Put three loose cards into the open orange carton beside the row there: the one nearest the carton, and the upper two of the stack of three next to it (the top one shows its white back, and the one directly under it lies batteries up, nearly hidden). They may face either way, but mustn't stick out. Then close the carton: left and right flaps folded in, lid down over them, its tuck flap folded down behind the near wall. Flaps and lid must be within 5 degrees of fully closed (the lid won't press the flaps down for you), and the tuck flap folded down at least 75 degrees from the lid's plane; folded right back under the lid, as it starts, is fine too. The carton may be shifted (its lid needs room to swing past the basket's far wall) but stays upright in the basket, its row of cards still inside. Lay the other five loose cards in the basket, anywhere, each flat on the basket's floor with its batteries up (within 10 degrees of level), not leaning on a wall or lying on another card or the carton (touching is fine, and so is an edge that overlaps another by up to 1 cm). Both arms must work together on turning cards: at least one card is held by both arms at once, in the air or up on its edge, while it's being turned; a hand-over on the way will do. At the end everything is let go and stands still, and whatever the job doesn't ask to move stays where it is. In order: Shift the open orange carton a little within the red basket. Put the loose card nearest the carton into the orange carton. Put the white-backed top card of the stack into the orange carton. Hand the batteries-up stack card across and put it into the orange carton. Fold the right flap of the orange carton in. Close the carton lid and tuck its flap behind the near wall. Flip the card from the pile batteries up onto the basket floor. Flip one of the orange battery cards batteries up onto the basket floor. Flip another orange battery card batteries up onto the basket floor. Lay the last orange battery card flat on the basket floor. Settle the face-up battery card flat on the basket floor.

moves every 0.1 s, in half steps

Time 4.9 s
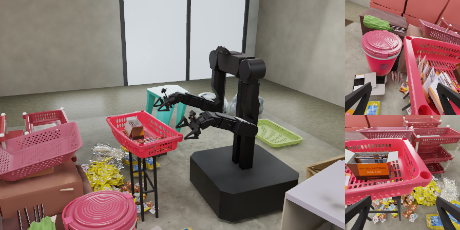C520 R471672749412536469467501594099e577683798 L511671639413535466456473585099e620685680

R494492494507488492460
R490486486514474484460
R475464493519472490460
R470460495520472492460
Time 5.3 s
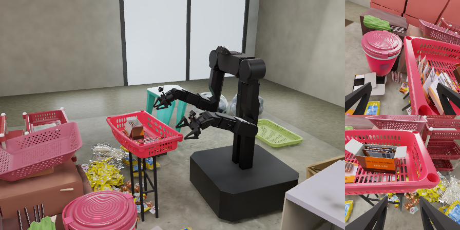C520 R470670746423549458452499588040e567681803 L511671639413535466455473585099e620685680

R477468487519470488474
R478476490522470487490
R473480492522472487500
R475484493522474487500
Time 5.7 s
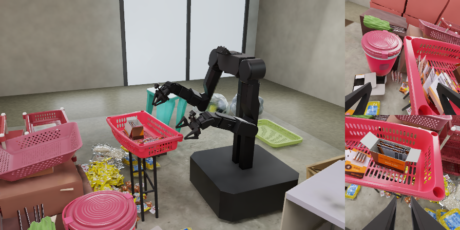C520 R468664742440561449433495574021e551675808 L511671639413535466455473585099e620685680

R475492487524474487500
R476498485527476489500
R475506480529476491500e415442523
R475512476531476492500e415436523
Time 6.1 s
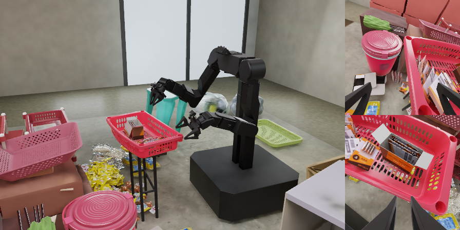C520 R465663736454573449419489558021e535666810 L511671639413535466455473585099e620685680

R474518482536476494500
R476516479532476493500
R479516475531478492500e425434496
R474516478532480493500e422424497
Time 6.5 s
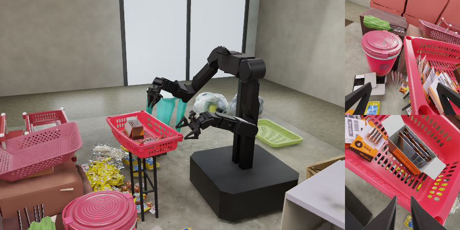C520 R462665729466584458409483538021e521655809 L511671639413535466455473585099e620685680

R472514488538478495500
R473514486534478493500
R476518479531478492500e438428471
R479518469529478491500e437422462
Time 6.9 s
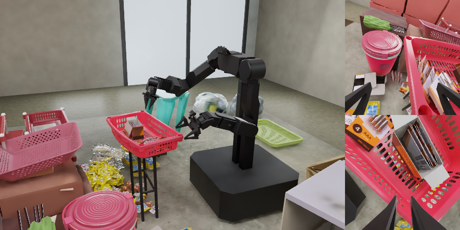C520 R459667725476593472403480517021e508642804 L511671639413535466455473585099e620685680

R475512474534476495500
R475514476532480493500
R481514463531478492500e452428432
R485514460531476492500e454420426
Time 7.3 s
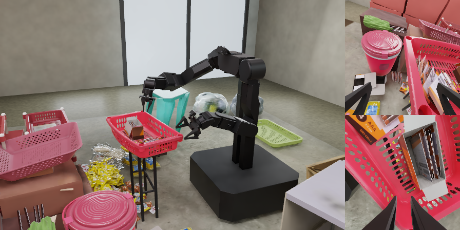C520 R456669718484598487402483495021e499629793 L511671639413535466455473585099e620685680

R473508475535478498500
R475512474532480494500
R482516468532478493500e479428399
R481514470532480493500e485420388
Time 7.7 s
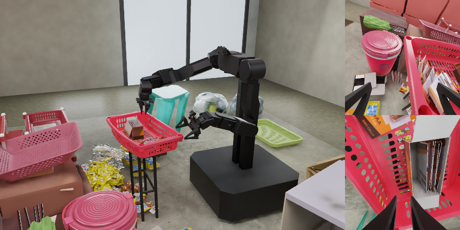C520 R453671712489599504404491473021e494616777 L511671639413535466455473585099e620685680

R473510482532484499500
R477516487524490498500
R486520497518496498500
R489520507511502500500e506476460
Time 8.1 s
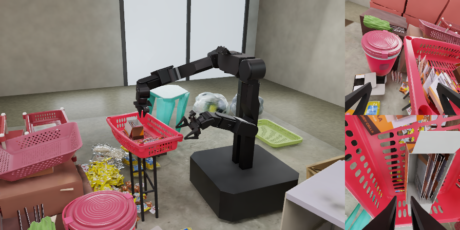C520 R452674708491599515407497463021e494608761 L511671639413535466455473585099e620685680

R486512510508502503500e503474475
R485506512509500505500
R494510500505500504500
R497508497
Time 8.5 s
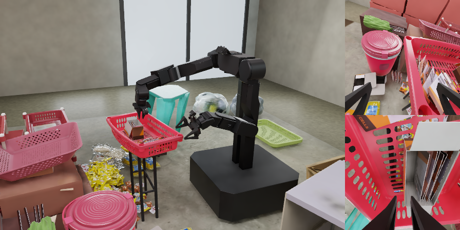C520 R450677709490598516407497464021e494606758 L511671639413535466455473585099e620685680

R499512497e506492477
R497514501e506492479
R494504504508500503500
R494494500
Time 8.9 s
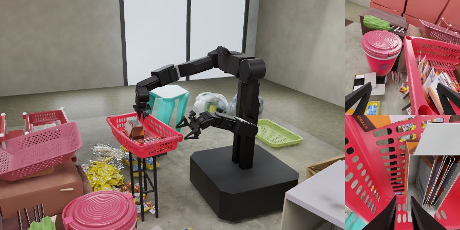C520 R450679709491598518407498463021e495605756 L511671639413535466455473585099e620685680

R494492498
R494494500
R494494498
R496494499
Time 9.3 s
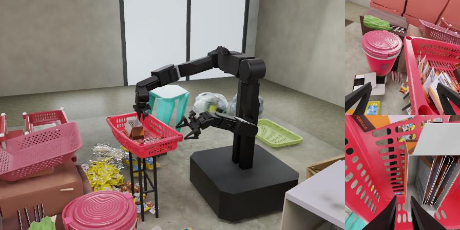C520 R450679709491598518407498464021e495605755 L511671639413535466455473585099e620685680

R496494499
R497494497
R497494497
R496494499
R496494499
R496494499
R496494499
R494506498
R492516499
R496522501
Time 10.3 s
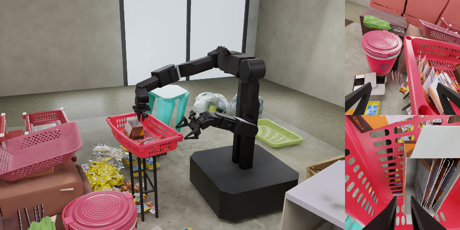C520 R450681708490598517407497463021e496605753 L511671639413535466456473585099e620685680

R497526503
R498526506
R500522506
R502520505
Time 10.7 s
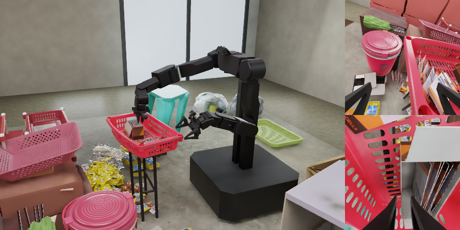C520 R448683708489598517407496463021e497605750 L511671639413535466455473585099e620685680

R504520506
R504518506503500499479
R507516505503500499479
R506514506504500499492
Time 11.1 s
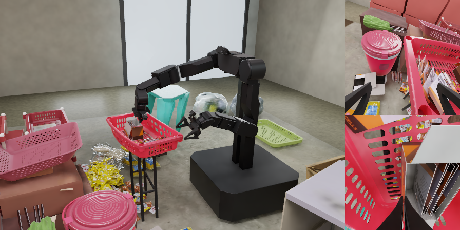C520 R448684708489598517407496463001e497605749 L511671639413535466455473585099e620685680

R508514503
R508512503
R508514503
R505514504
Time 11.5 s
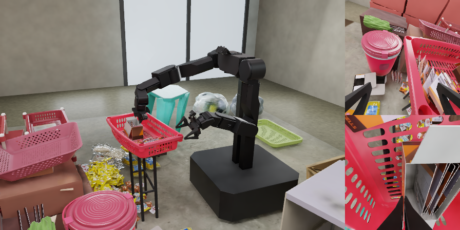C520 R448684708489598517407496463001e497605750 L511671639413535466456473585099e620685680

R506512502
R514510514503486499499
R523508523503474499499
R528508534503464499499
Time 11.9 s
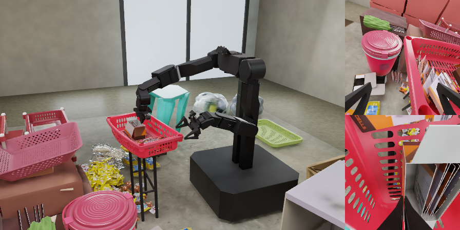C520 R451684709488598516412496453001e495606755 L511671639413535466456473585099e620685680

R522508546502464501499
R524506540502464501499
R527506537502464501499
R522506533502470501499
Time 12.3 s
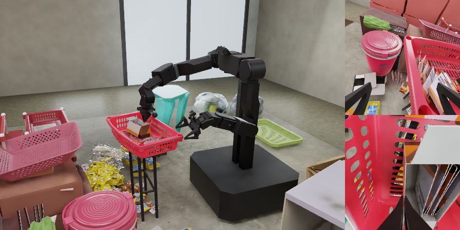C520 R455684715483598512425495434001e493606767 L511671639413535466456473585099e620685680

R520504533503474499499
R514504526504482499499
R509506522504490499499
R496508516502494501499
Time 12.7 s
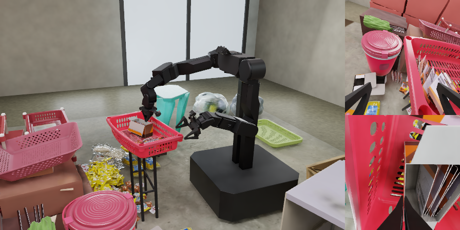C520 R457684717482598510433496426001e492605771 L511671639413535466456473585099e620685680

R489510513e499486491
R489508513e499486491
R494510517506502502499
R495508513504502501515
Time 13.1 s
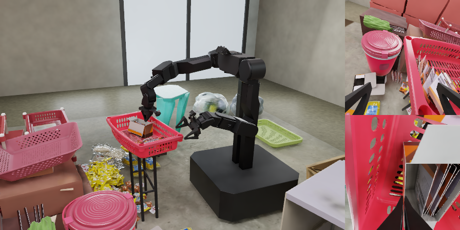C520 R457684717482598510434496425003e492603770 L511671639413535466456473585099e620685680

R495508513504502501515
R498508512504502501512
R496508511
R498508510
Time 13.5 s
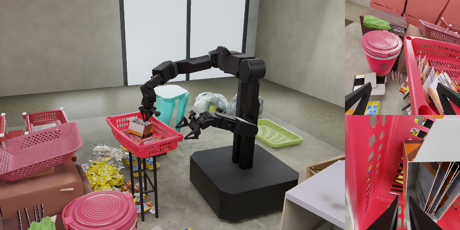C520 R456685718481598511434496425015e492603770 L511671639413535466456473585099e620685680

R498508510
R498508510
R499488508
R499468508
R499454504
R490440503
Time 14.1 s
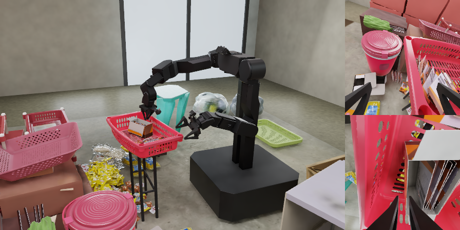C520 R457680717483598512433497425015e492601770 L511671639413535466456473585099e620685680

R490460509
R491486514e497480508
R497502514e498490506
R495498515
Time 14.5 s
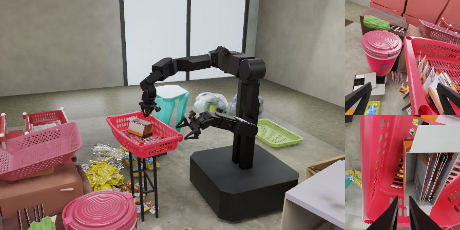C520 R457677717482598512434497425015e491597770 L511671639413535466456473585099e620685680

R494496511
R494496511
R494496511
R494496511
R494496511
R497496509
R497498508
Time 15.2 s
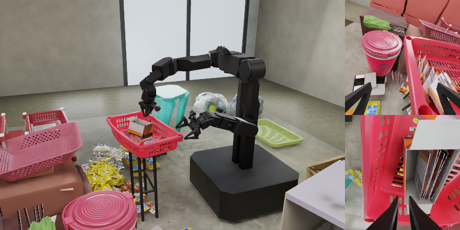C520 R457676718482598512434497425015e491597771 L511671639413535466456473585099e620685680

hold
hold
R499500504
R499500504
hold
hold
R499500504
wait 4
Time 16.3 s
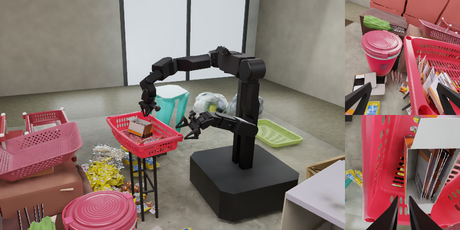C520 R456676718482598512434497425015e491597773 L511671639413535466456473585099e619685680

R508490526494508498500 L497492509511504498460
R517478553489516496500 L496484518522508493460
R513476571489516496500 L490464516522506499460
R514476567489516496500 L486452514523506502460e467498473
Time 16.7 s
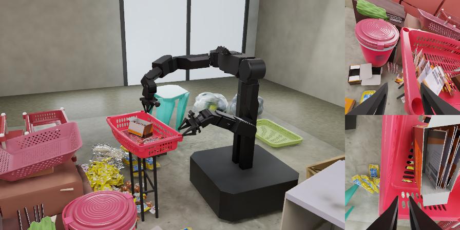C520 R458673729486599507425494434015e491595786 L511671642415546476457463582041e616685679

R526474552487516495500 L488460521528508499465e466496471
R527476544488512498500 L488462517517510500481
R520478550488512498500 L488456517522510499500
R522478546487514495500 L487456523529512496500
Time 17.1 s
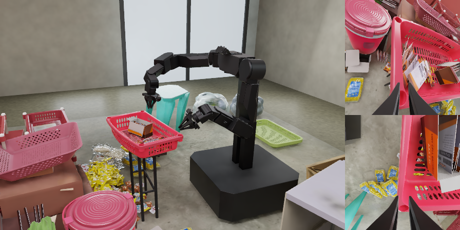C520 R463669739489599501417491444015e493593802 L510667647417555492460450577013e610684676

R515480535490510498500 L480454525531512496500e448490462
R510484520494504500500 L478460526532510494500e451486453
R506490500 L467490533524516487500
R505494493 L452512540522518487500
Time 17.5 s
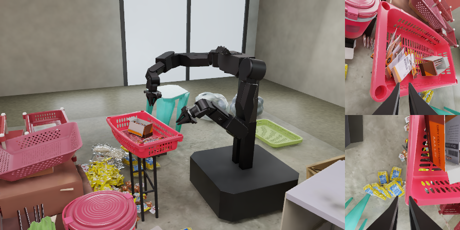C520 R464667744490599498415490448015e495592809 L506663653421560510461438568013e601682669

R500496494 L463520527517512489500e474486459
R500496494 L464530529515510488500e480486455
R498496495 L462540529509516482500
R498496495 L453542530515514482500
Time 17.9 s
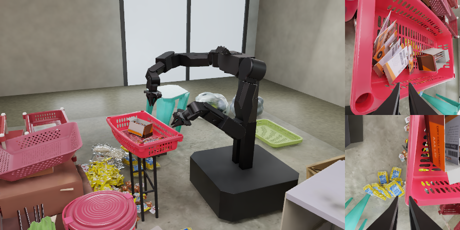C520 R465667744490599498415490448015e495592809 L499670658428566523460435564013e595680664

R498496495 L448540537517514483500
R498496495 L448546543519514481500e457478465
R498496495 L448544549519516483500e457474459
R499498497 L458544529506516483500
